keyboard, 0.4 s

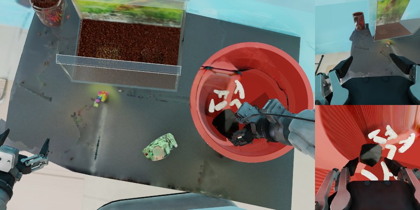R 210 1208 161, -39 90 17, 60 11 79, 77. L -325 1103 123, 18 61 77, 98 0 -22, 100. Camera 1226, 0 98 18, 100 0 0

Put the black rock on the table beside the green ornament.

R> d2 w1 x56
